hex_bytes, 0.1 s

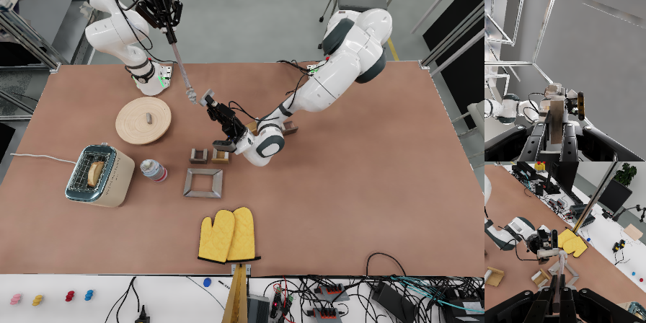R -207 385 521, 26 68 -68, -71 -35 -62, 8. L -122 525 418, -58 -74 34, 64 -67 -38, 17. Camera 931, -1 94 35, 100 1 0

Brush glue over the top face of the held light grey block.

8057FF80180C8077FEFFF800800800800800800FFC
